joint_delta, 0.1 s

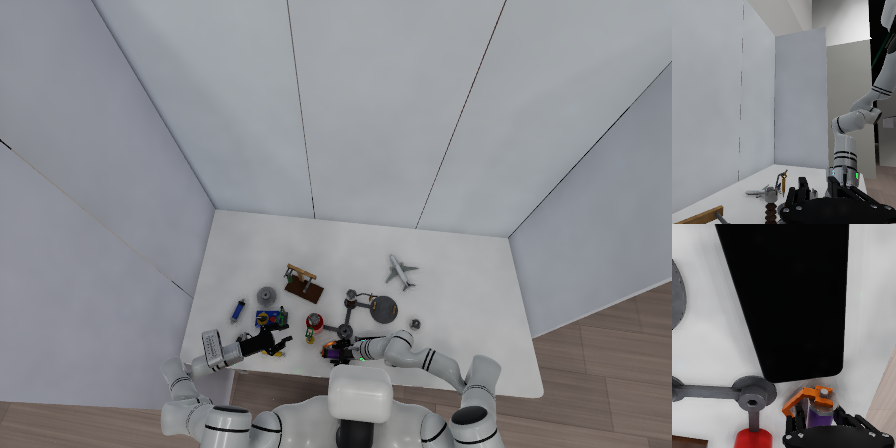R joints 27 109 -142 -87 -131 -48 -31, 221 39 19, 5 54 -84, -99 10 0, 42. L joints -8 -102 77 21 61 111 315, 250 181 214, 36 -93 5, -93 -36 2, 30. Camera 27 21 1349, 46 1 -89, 1 -100 -1

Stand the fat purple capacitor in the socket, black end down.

R501499498500500502502499 L486496503485500514513499
